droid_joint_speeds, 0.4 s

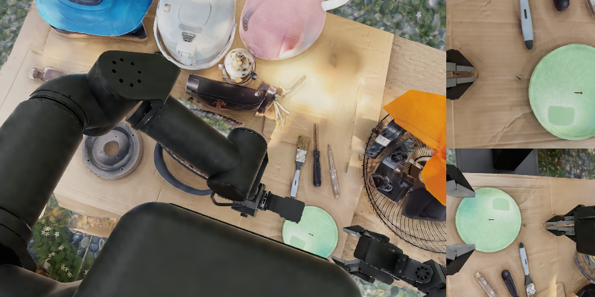R joints 45 -58 1 -120 6 11 49, 182 -265 109, 4 52 -85, 100 -9 0, 61. L joints 118 172 60 -93 72 48 17, 211 -48 19, 0 -22 -98, -100 0 0, 8. Camera 158 17 942, 17 6 -98, 34 -94 0

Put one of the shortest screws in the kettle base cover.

[0.00, 0.00, 0.00, 0.00, 0.00, 0.00, 0.00, 0.42, 0.12, -0.06, 0.15, -0.01, -0.17, 0.13, -0.06, 0.93]
